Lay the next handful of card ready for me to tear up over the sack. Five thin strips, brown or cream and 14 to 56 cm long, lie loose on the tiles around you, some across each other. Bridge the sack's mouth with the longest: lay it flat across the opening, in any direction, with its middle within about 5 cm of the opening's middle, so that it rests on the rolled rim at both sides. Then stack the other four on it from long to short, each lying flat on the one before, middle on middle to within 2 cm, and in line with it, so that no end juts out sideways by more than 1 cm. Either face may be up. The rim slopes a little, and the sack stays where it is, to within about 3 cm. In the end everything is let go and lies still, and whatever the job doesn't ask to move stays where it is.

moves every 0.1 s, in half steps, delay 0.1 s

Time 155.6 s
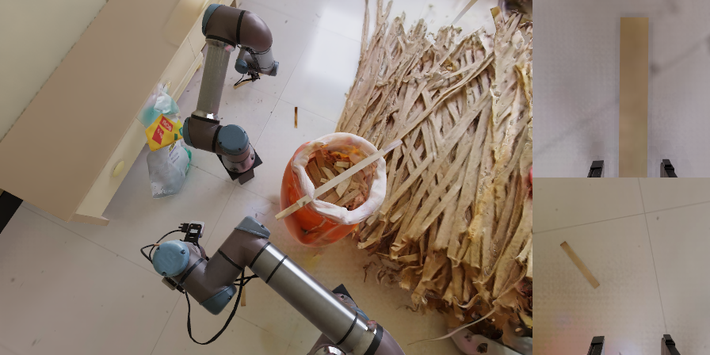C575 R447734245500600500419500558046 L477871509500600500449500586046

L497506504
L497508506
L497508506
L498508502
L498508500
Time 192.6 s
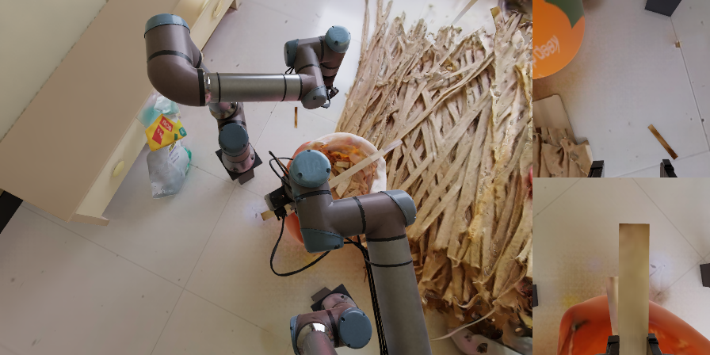C575 R521707286497600494457504590023 L551748402500600500426500567045

R664560613496486509490
R674560602498486510490
R673560588498488510490
R673558576498488510490
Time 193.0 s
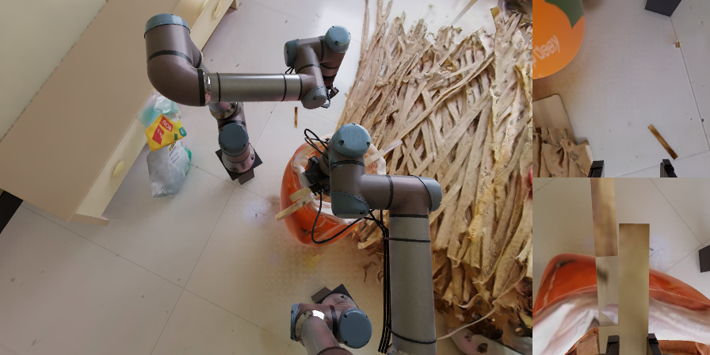C575 R542715302494600493451503587023 L551748402500600500426500567045

R659554563498490508490
R626542544499492506490
R584530528499494504490
R550518516
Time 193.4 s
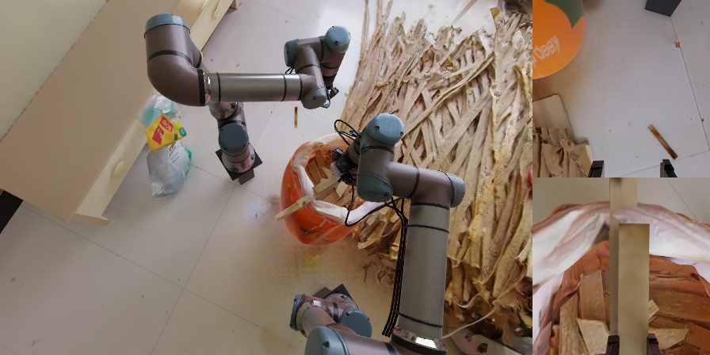C575 R561721310491599492447502585023 L551748402500600500426500567045

R525510507
R512504502
R506502501
hold
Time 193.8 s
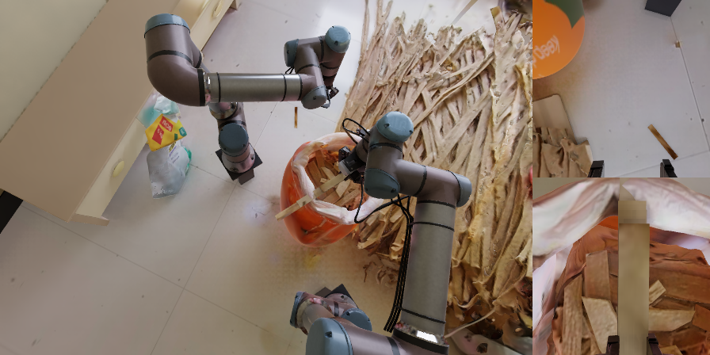C575 R565723311490599491446502584023 L551748402500600500426500567045

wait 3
R500502500
R500504500
R500506500
R498508498
R498508498
R498508498
R498508498
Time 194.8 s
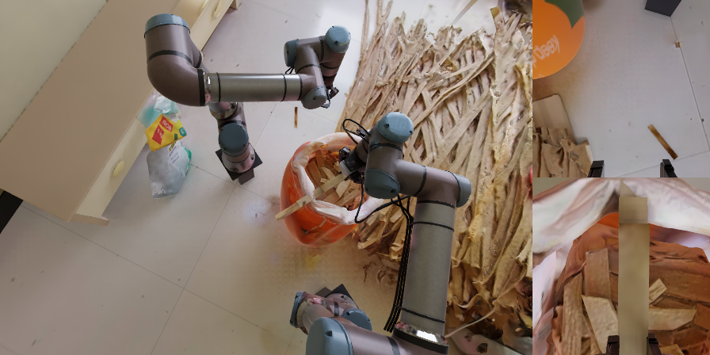C575 R565724311490599491446502584023 L551748402500600500426500567045

R498508500
R498508500
R498506500
R498506498
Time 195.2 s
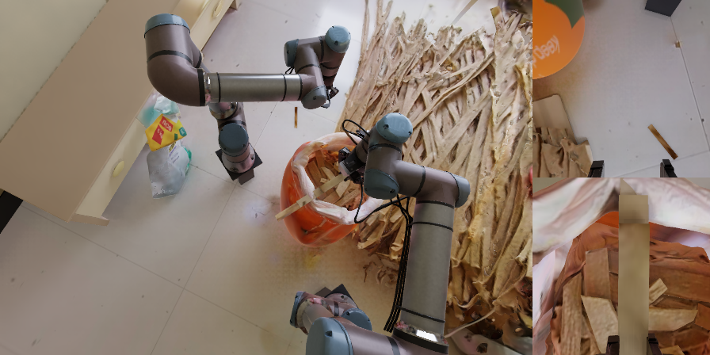C575 R565725311490599491446502584023 L551748402500600500426500567045

R498506498
R498504498
hold
hold
